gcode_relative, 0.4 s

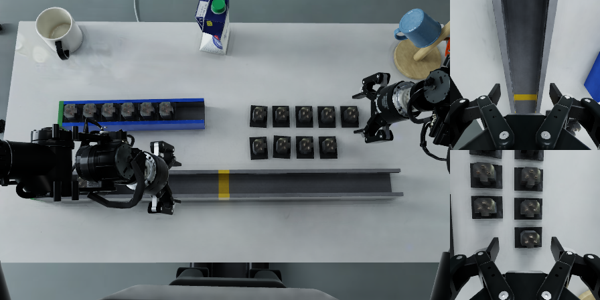R 426 -316 65, 14 26 -96, 99 -1 14, 77. L 273 94 70, 0 -31 -95, 100 -1 0, 78. Camera 149 -1 904, 23 -1 -97, -1 -100 1

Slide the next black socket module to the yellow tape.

T1 G91 G1 X-34.4 Y42.8 Z15.2 A0.0 B2.2 C-0.1 S78.4
T2 G91 G1 X0.2 Y40.8 Z4.2 A0.1 B-0.1 C0.0 S62.6
